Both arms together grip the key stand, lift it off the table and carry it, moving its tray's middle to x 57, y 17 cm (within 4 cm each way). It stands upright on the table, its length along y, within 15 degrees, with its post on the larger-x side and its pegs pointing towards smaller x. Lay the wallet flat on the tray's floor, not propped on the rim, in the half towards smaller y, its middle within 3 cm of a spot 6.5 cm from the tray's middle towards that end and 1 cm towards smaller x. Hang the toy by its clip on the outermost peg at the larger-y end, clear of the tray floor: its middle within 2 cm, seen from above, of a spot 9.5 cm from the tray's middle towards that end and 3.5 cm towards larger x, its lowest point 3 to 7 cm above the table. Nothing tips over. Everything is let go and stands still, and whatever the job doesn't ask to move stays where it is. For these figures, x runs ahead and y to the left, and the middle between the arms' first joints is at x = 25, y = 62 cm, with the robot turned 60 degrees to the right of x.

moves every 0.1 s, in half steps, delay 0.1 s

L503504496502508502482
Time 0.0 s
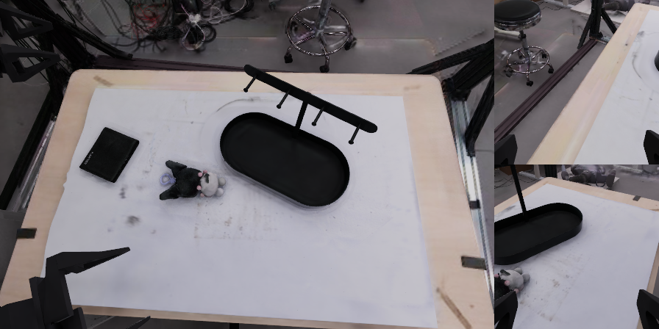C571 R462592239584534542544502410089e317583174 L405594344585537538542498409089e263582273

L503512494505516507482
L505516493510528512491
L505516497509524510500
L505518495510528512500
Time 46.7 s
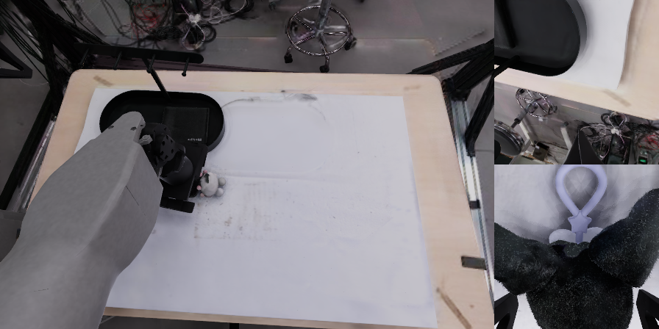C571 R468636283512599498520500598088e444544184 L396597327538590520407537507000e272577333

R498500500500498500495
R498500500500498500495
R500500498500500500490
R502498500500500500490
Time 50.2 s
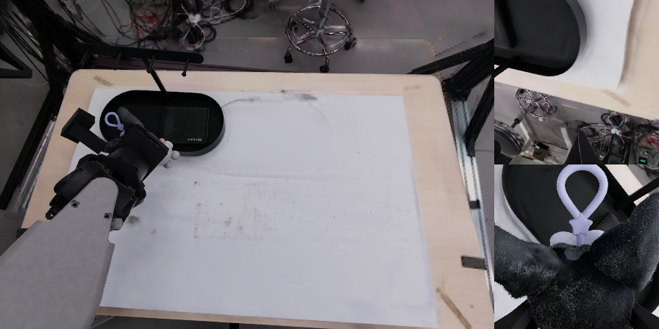C571 R445612297483572568575465556054e426556157 L396597327538590520407537507000e272577333

R441502513536526530500
R443502515536526530500
R443502515536526530500
R442504517536526528500
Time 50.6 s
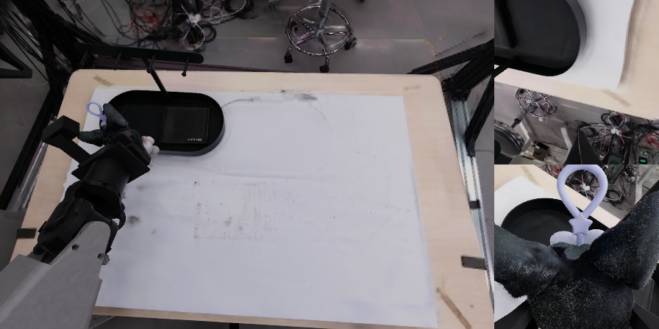C571 R437610300487548587590469530054e413564151 L396597327538590520407537507000e272577333

R438502522538526529500
R437504524537526531500
R441506525537526531500e399558512
R447508526537526531500e395558521
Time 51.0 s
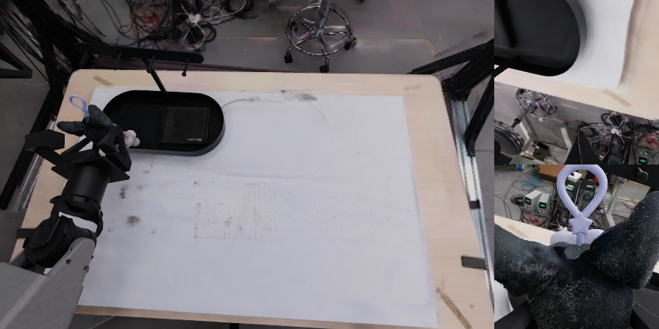C571 R427609305498522598598482506054e398573150 L396597327538590520407537507000e272577333

R451510526541530533500e394556529
R455514539530520525500
R467512553517512517500
R495498556509506506500
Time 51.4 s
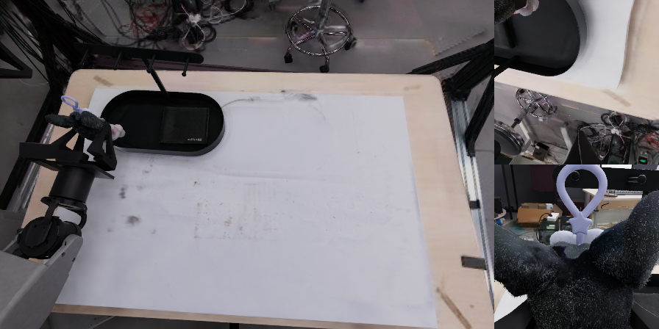C571 R419613311510503599599500490054e384581156 L396597327538590520407537507000e272577333

R514484551506504499500
R513488541
R508492536
R506500527
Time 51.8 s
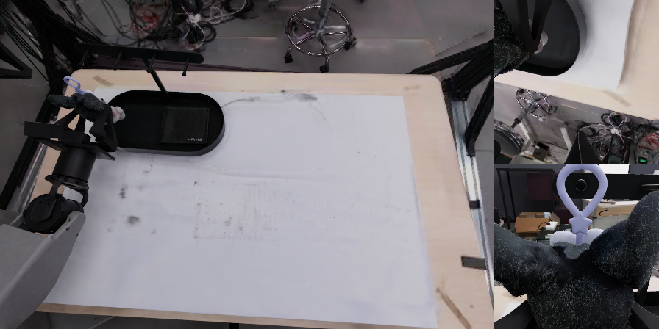C571 R421610319513499599599500487054e382585164 L396597327538590520407537507000e272577333

R505500521
R501496518
R499498516
R500498510
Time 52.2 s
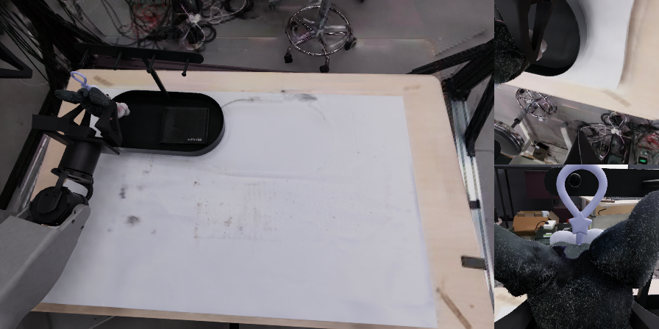C571 R422611322513499599599500487054e383585167 L396597327538590520407537507000e272577333

R499498506
hold
hold
R499498508
R498498514
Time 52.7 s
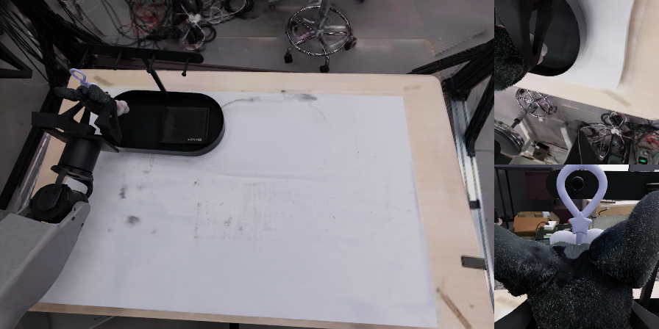C571 R422611323513500599599500487054e383586168 L396597327538590520407537507000e272577333

R500496524
R501496529
R503496529
R504496525
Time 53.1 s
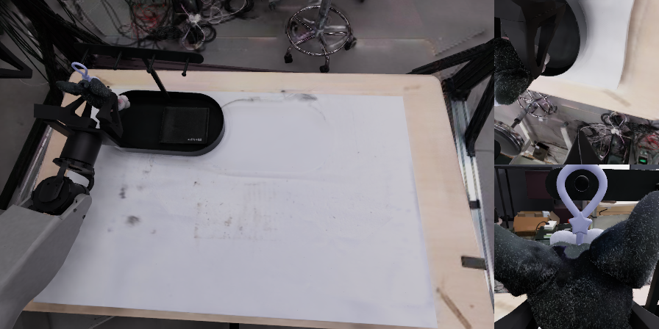C571 R422610328513499599599500487054e383586172 L396597327538590520407537507000e272577333

R501498516
R502500514
R502502514
R501502516
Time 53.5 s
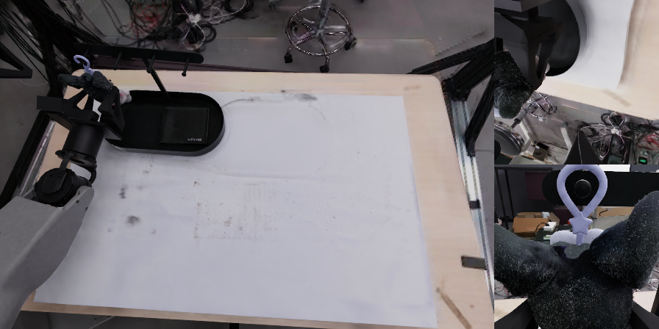C571 R422611330513500599599500487054e384587175 L396597327538590520407537507000e272577333

R500498512
R500502510
R501508506
R501506504
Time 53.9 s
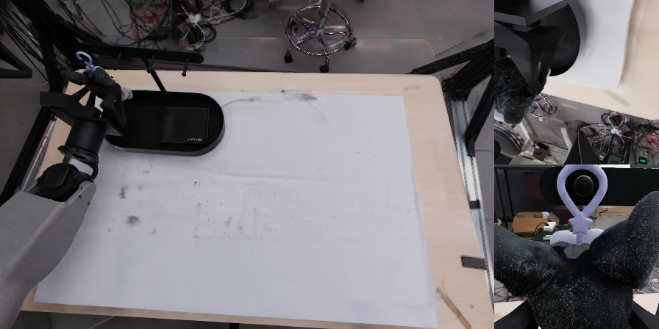C571 R423612332513500599599500487054e384587177 L396597327538590520407537507000e272577333

hold
hold
hold
R500500502500500500537
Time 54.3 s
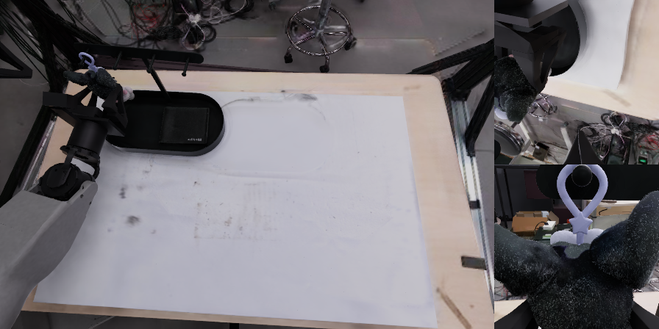C571 R423612333513500599599500487054e384587177 L396597327538590520407537507000e272577333

R500500502500500500537
R500498500500500500524
R500500500500500500505
hold
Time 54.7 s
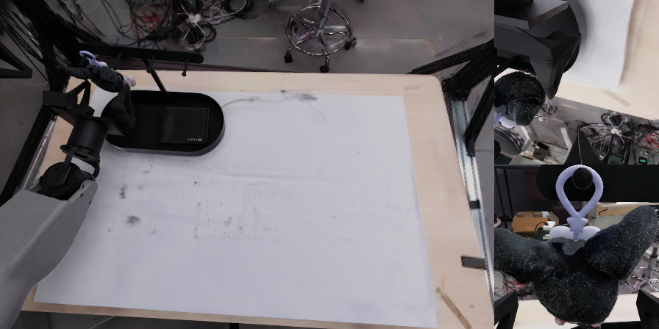C571 R423611333513500599599500487088e384587178 L396597327538590520407537507000e272577333

hold
hold
hold
hold
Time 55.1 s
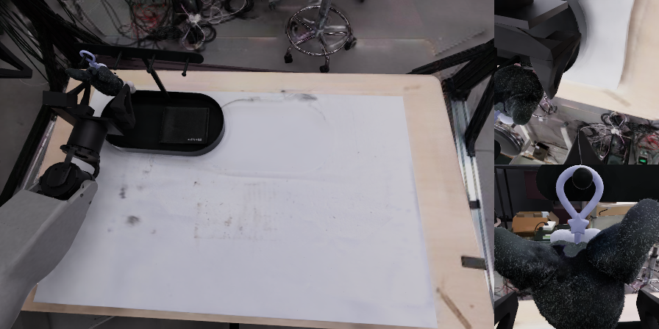C571 R423611333513500599599500487088e384587177 L396597327538590520407537507000e272577333

R498500489
R497500479
R493502456
R493506434
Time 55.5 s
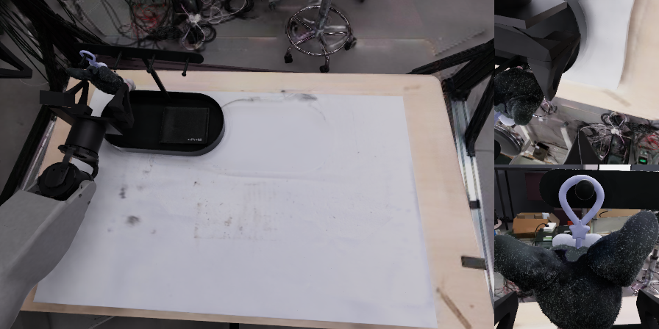C571 R422610331512498599599500488088e384587174 L396597327538590520407537507000e272577333

R491514419
R493512418
R496508440
R496504461
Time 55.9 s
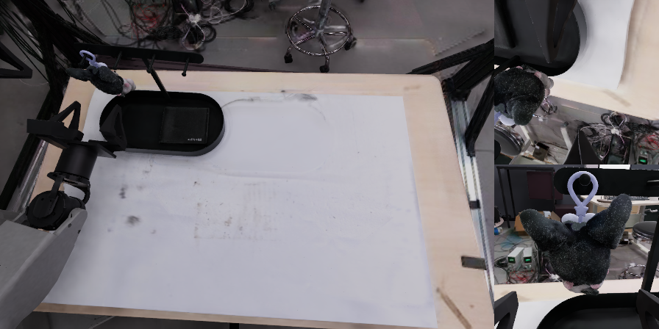C571 R420611317512500599599499488088e382584164 L396597327538590520407537507000e272577333

R501502480
R501498494
hold
hold
